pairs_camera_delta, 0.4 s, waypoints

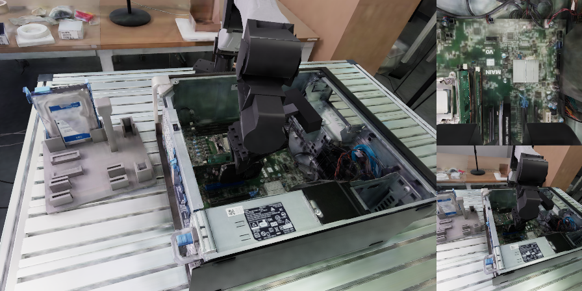R 39 43 544, 12 63 76, 29 71 -64, 12. Camera 512, 12 -68 -72

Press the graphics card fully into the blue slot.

position x=-1 y=+0 z=+2 rotation rx=+0.3 ry=+0.0 rz=+0.1 grip=-12
